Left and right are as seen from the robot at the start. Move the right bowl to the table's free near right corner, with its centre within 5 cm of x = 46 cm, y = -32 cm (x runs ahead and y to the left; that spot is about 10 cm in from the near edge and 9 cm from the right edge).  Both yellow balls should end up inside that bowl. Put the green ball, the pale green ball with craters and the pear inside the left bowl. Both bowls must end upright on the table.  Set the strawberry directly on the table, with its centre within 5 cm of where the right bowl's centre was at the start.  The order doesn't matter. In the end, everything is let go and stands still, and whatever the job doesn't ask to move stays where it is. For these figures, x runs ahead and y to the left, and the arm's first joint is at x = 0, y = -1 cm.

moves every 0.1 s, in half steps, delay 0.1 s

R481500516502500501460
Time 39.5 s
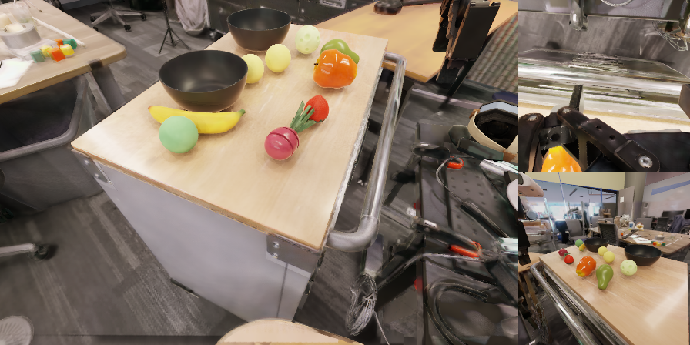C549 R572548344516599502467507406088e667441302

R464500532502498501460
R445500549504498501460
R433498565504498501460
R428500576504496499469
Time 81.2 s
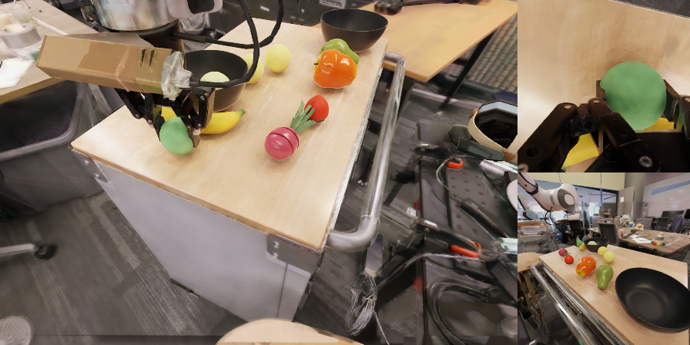C549 R470568328500600500403500526051e581458319

hold
hold
hold
hold
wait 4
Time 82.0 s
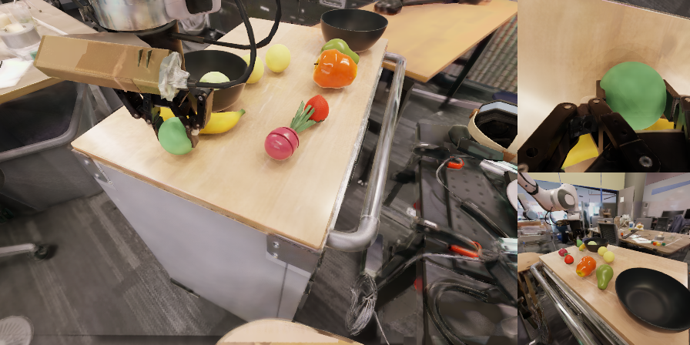C549 R470568328500600500403500526051e581458319

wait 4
R505476495
R506452491
R511428505
R519410522501504498490
R525410546501506498490
R530416566501508498490
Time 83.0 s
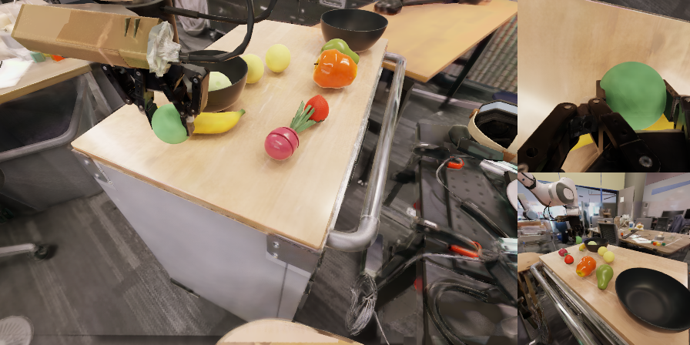C549 R470560328499600500404499527051e583456319

R530430581501508498490
R530442587499506496490
R530450587499504496490
R529454586499502498490
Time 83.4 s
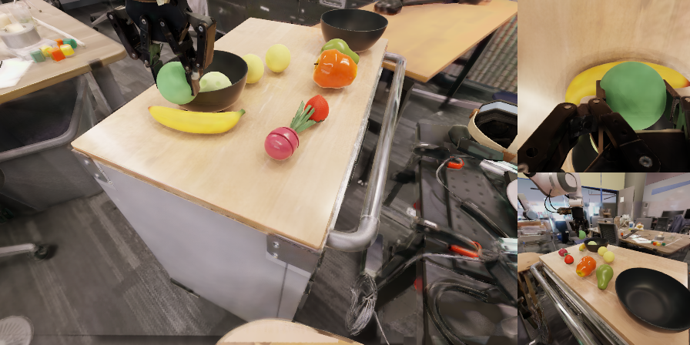C549 R472550340500600500406499533051e588452322

R527456586499502498490
R527456586
R525458585496500499490
R525460585496502499490
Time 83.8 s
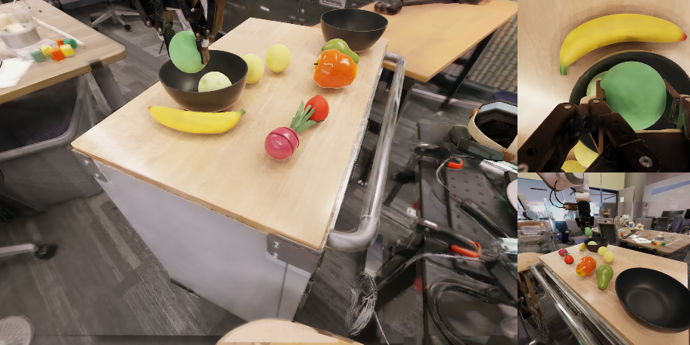C549 R475544353500600501407500537051e589451325

R525472585496504499490
R525482583496504499490
R521510574
R518536565494500498490
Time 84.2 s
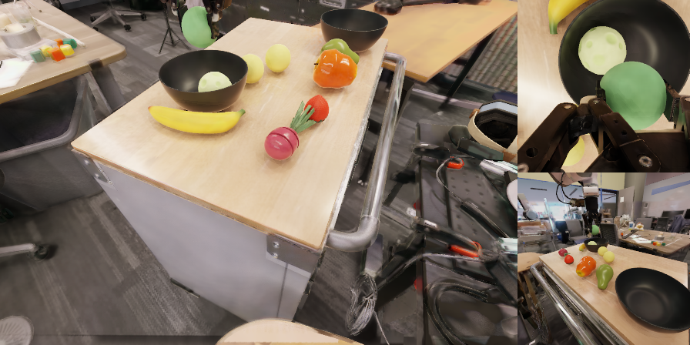C549 R479541367500600502409499541051e590451328

R512564547494498500490
R504586530494496500490
R498570516493494502490
R497568505495494503490
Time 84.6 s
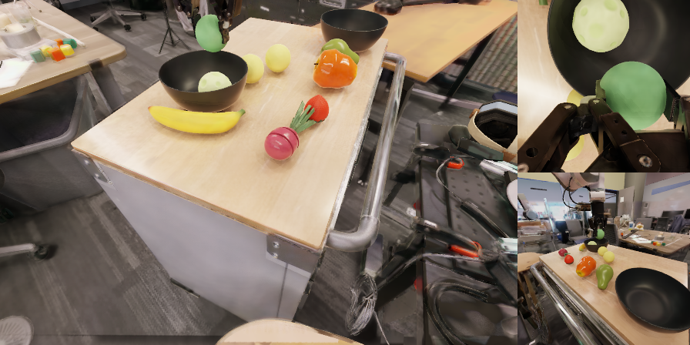C549 R481550376503600502410502543051e588453331

R496560501495494505490
R496556499495494505490
R499544498495496505490
R499538498495496505490
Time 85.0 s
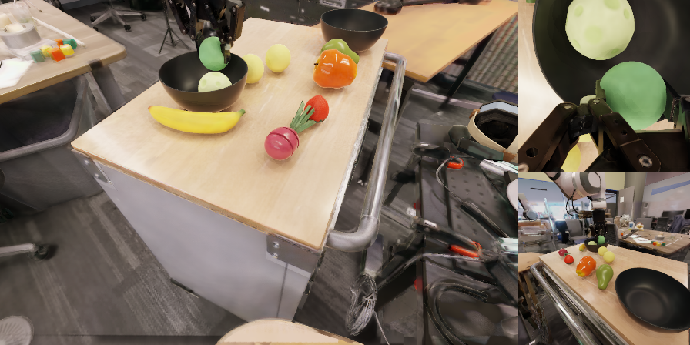C549 R481557376503600502409502542051e586456332

R498534499497496505490
R498530499497496505490
R499528498495496505490
R501528498495496505490
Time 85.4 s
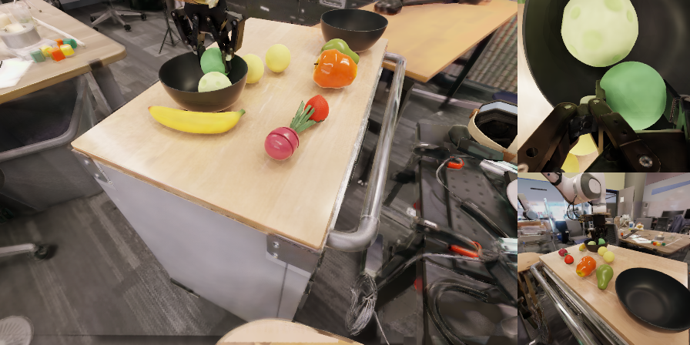C549 R481561376503600502409502543051e585457332

R499526498495496505490
R498526499497494505490
R498524499497494505490
R500518500495494505490
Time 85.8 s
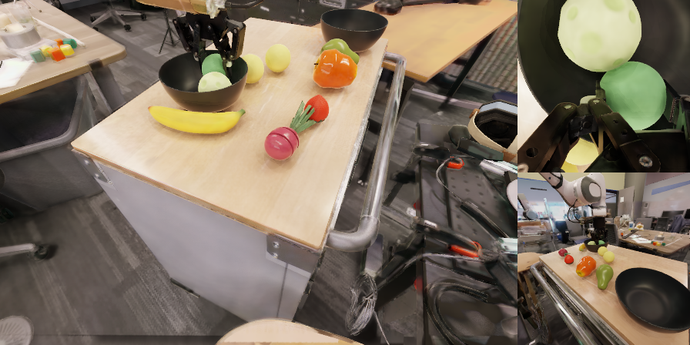C549 R481565376503600502410502543051e584458332

R501512498495496505490
R501506498495496505490
R499504498497496505490
R499504498497496505490
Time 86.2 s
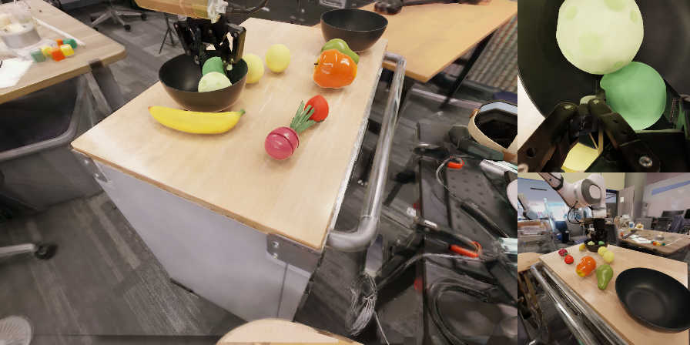C549 R481566376503600501409502542051e583458332

R501504498497496505490
R502504499497496503490
R504502501
R504500501
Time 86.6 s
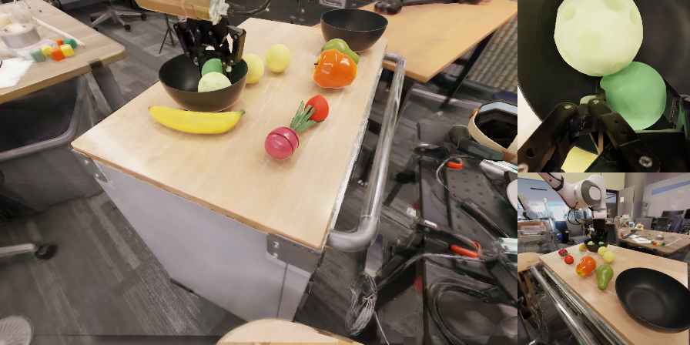C549 R480567376501600500409501541051e583458332

R502498499
R502496499
R502496499
R502496499
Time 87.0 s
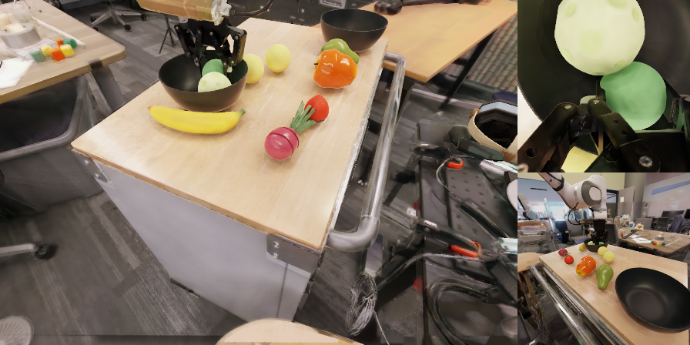C549 R480567376500600500409500541051e583458333

R502496499
R502496499
hold
hold
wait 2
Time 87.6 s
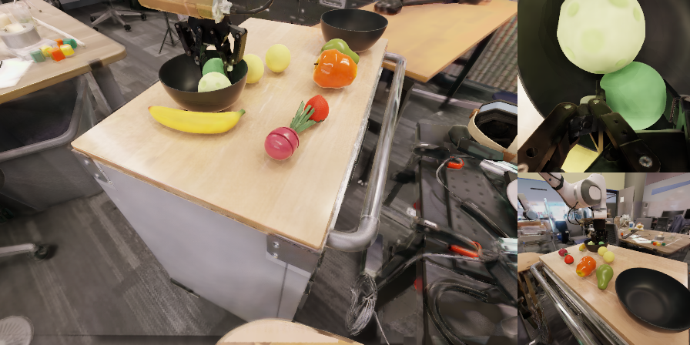C549 R481566376500600500409500541051e584457332

hold
R500500500500500500521
R500500500500500500521
R500500500500500500521
R500500500500500500515
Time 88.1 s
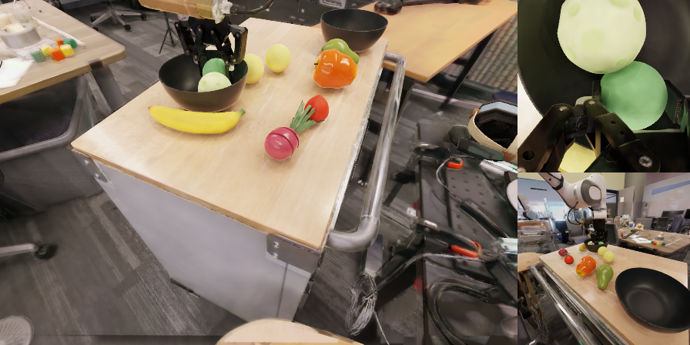C549 R481566376500600500409500541061e584457332

R500500500500500500506
hold
hold
hold
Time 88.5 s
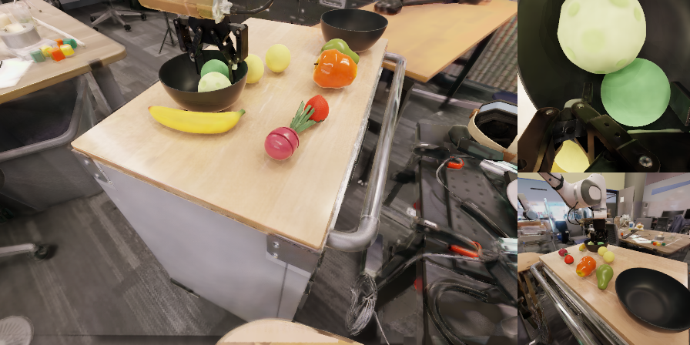C549 R481566376500600500409500541072e584457332

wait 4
R500480500
R500458500
R507436504
R515422506
R533426515494510500511
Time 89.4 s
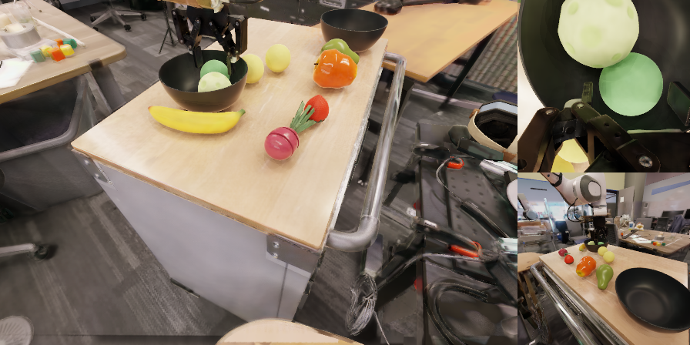C549 R481561376499600500409499541072e586456332

R548436523486518505511
R564460530483526508509
R576478535481528509500
R562492525486522507500
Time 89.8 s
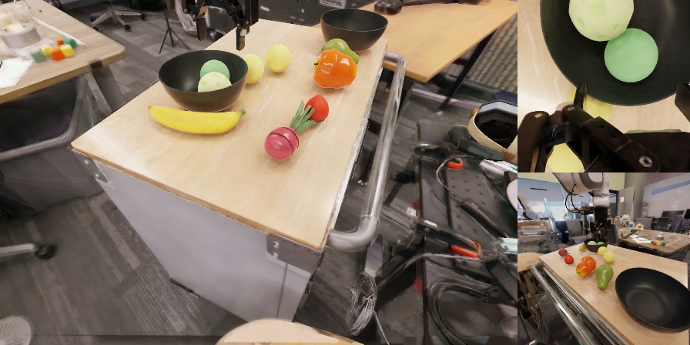C549 R486552380495600495413498549083e592451332

R553500520487520509500
R542506513489518510500
R536508512491518510500
R530506512494514509500
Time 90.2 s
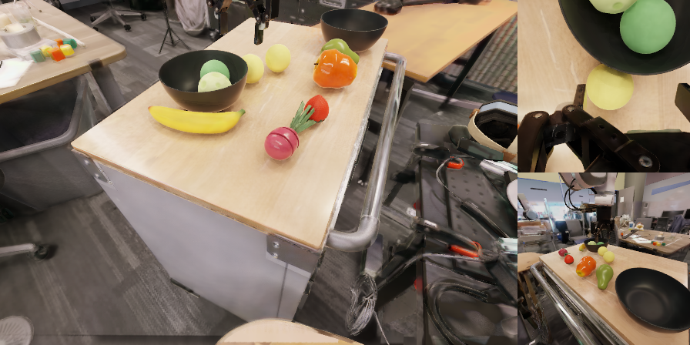C549 R494552384491599490419499558083e598447333

R522510510496510507500
R513512506497508505500
R507516504497506505500
R503516503497504505500
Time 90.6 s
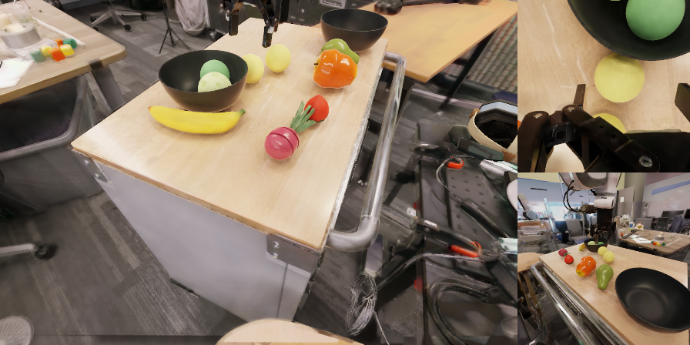C549 R498554385488598487422498563083e600446333

R503516505
R502516507499504504500
R500512506
R497506505
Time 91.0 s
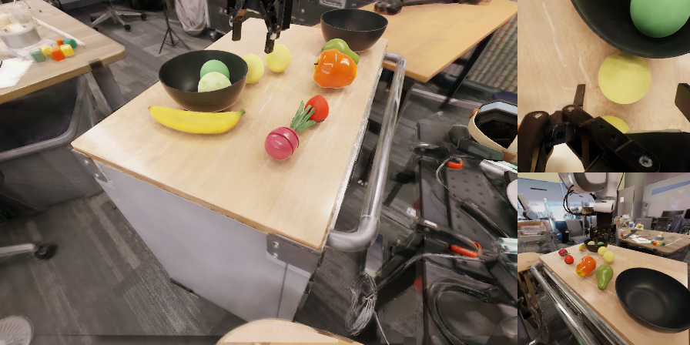C549 R499557385487598487423498564083e601446334

R495502505
R495498505
R495498505
R495498505
R495498503
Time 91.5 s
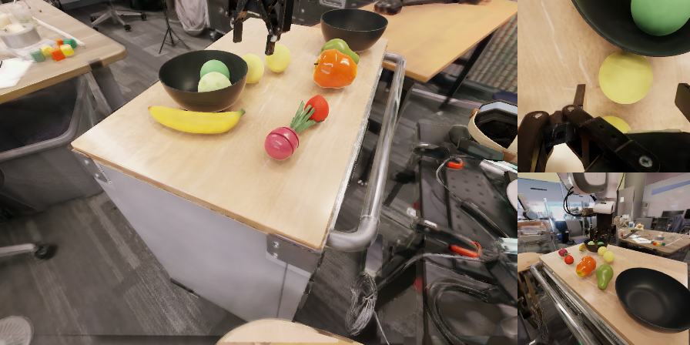C549 R499557385486598487424498564083e601446334

R496500501
R496500499
R496500499
hold
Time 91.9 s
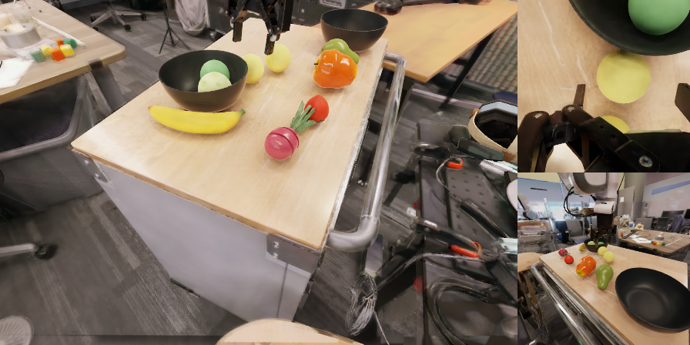C549 R499557386485598487424497565083e601446334

hold
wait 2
R498506501500496500500
R498512499500494500500
R498518499502494501500
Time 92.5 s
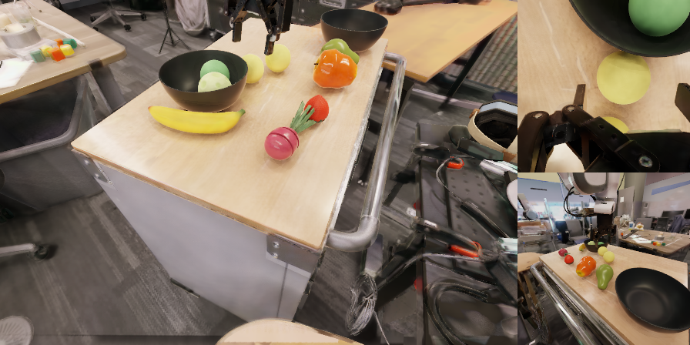C549 R499557385485598487423497564083e601446334

R498524499502492501500
R498528499502492501500
R499532498502492501500
R498532499502492501500
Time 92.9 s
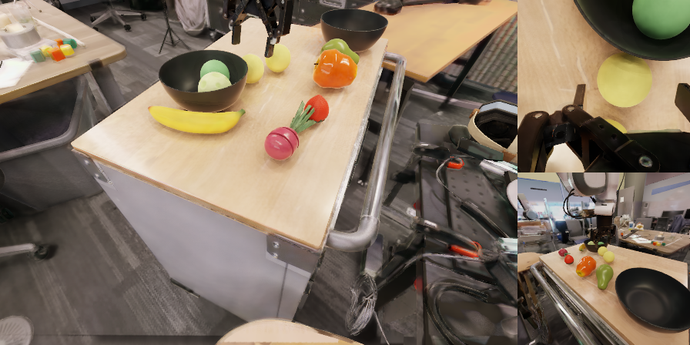C549 R499559385485598487421496561083e600446334

R498532499502492501500
R498528499502494501500
R498528499
R498528499
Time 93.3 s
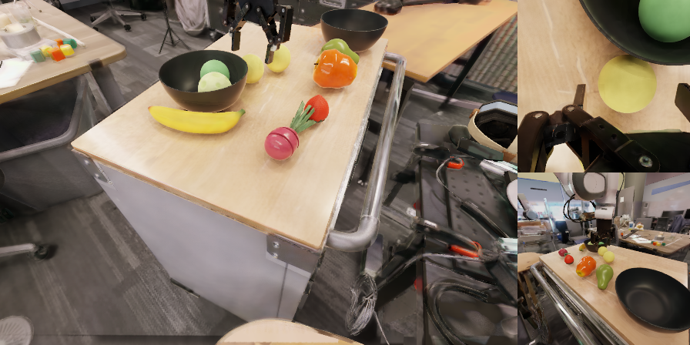C549 R499562385485598487419495558083e599447334

R496530499
R496532499
R496532499
R496532499
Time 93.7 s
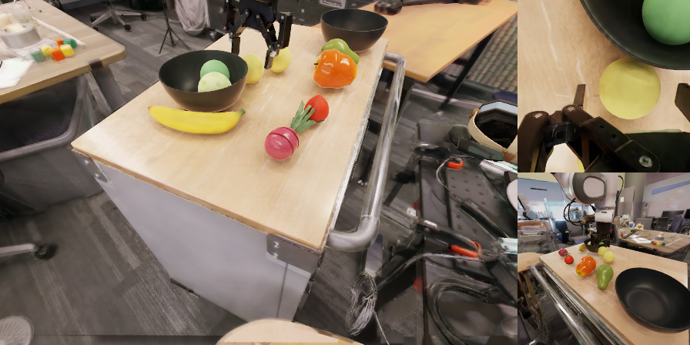C549 R498564384485598487418495558083e598448335

R496532499
R496530499
R496530499
R498526499
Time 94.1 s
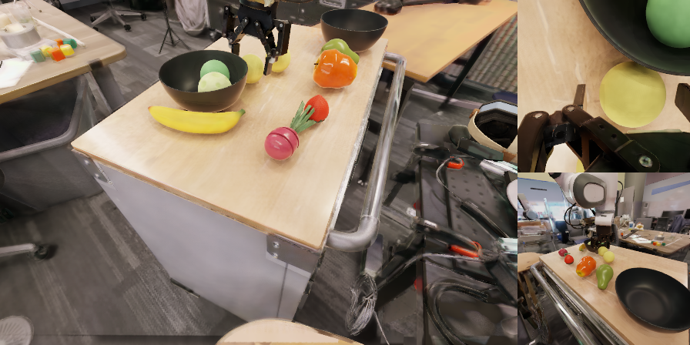C549 R498567384485598487418495558083e597449335

R498520499
R500516500
R499510502500500500460
R501508502500500500460
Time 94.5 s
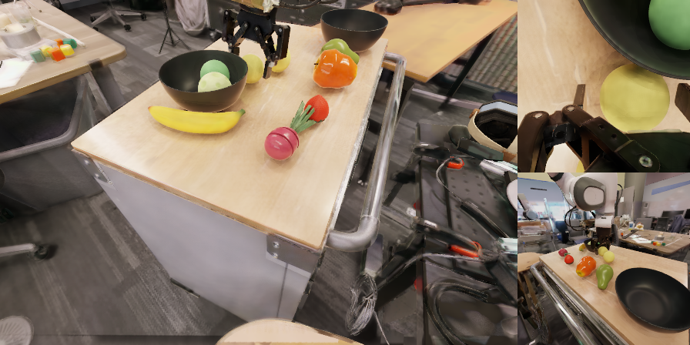C549 R498569384485598487418495558082e596449335

R501506502500500500460
R503504503500500500460
R505500503500500500460
R507494504500500500460
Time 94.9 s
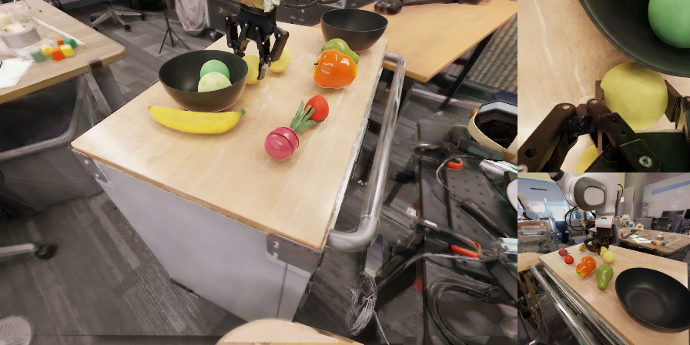C549 R498569384484598487418495558052e596449336

R507490504501500498460
R508490502501500498460
R506490500501500498460
R506492500
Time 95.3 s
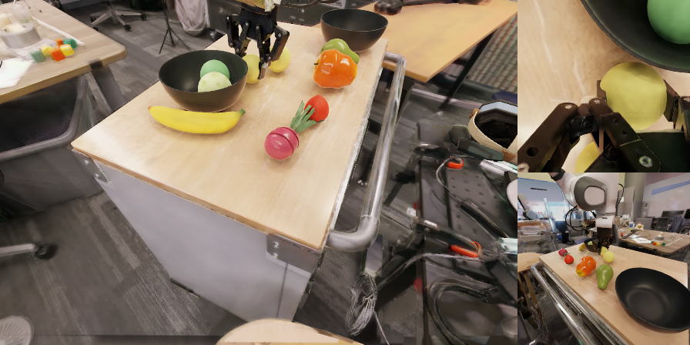C549 R498569385484598487419494558050e596449336

R506492500
R506492500
R506492500
R506494500
R506496500
R509498498
R509500498
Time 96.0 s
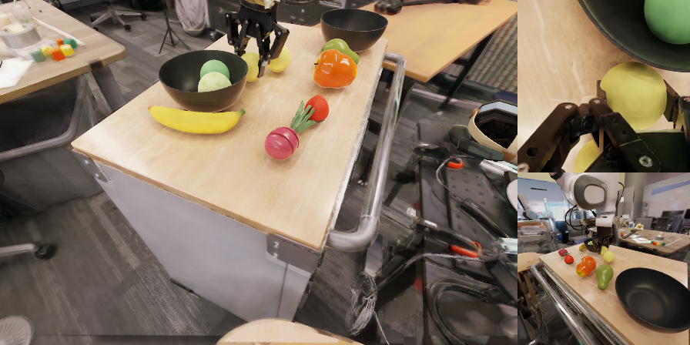C549 R498568385484598487419494558050e597449336

R506500500
R504500499
hold
hold
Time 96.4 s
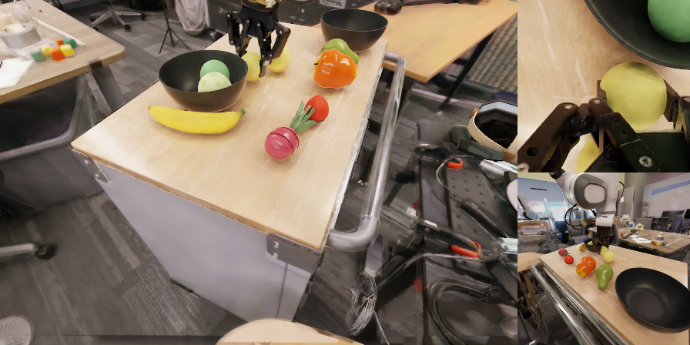C549 R499568385485598487418495557050e597449336

hold
hold
hold
hold
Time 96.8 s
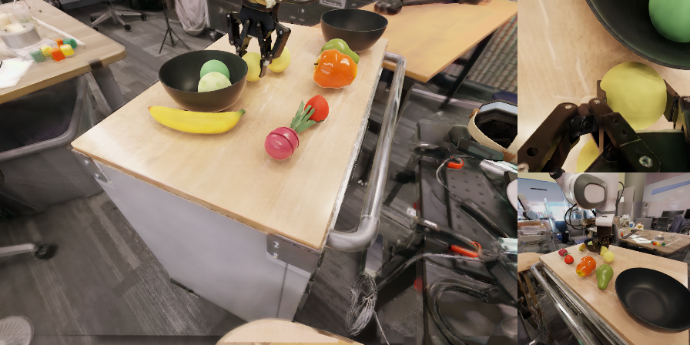C549 R499568385485598487418495557050e597449335

hold
hold
hold
R505476503
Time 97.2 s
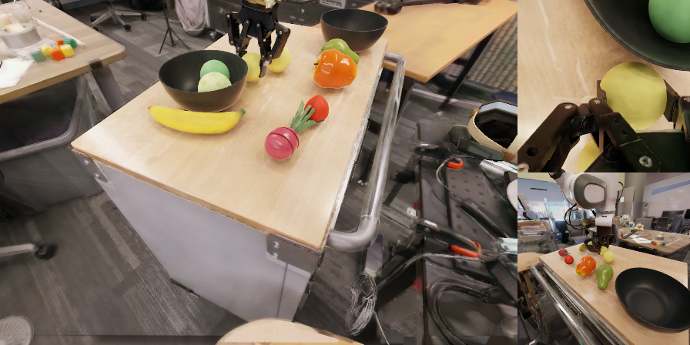C549 R499568385485598488419495558050e597448335

R511452507
R519426513
R524410517
R536408522
R543414526
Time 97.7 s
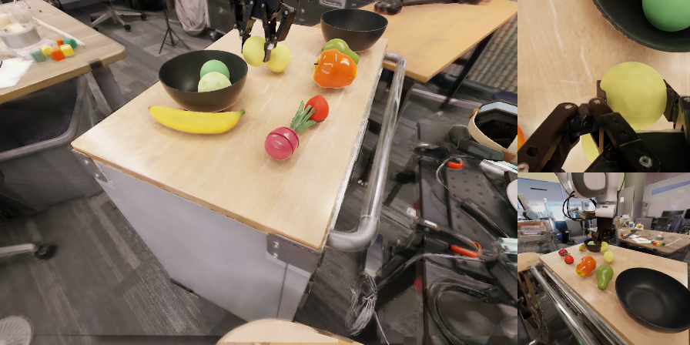C549 R502558387486598488419495558050e602445334

R548434529500484500490
R552450531501468498490
R555468534502454499490
R554476537502444499490
